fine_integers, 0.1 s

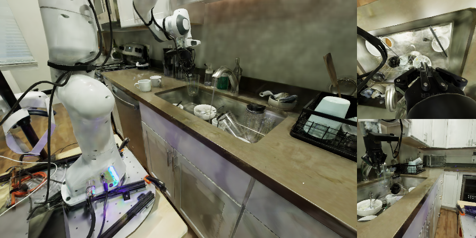R 583 151 121, 7 -18 -98, 18 97 -16, 8. Camera -36 -495 337, 55 67 -49, 77 -64 0
58327,15090,12120,2652,30372,-2624,773

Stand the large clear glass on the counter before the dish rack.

56352,14092,14284,2135,30641,-2653,4
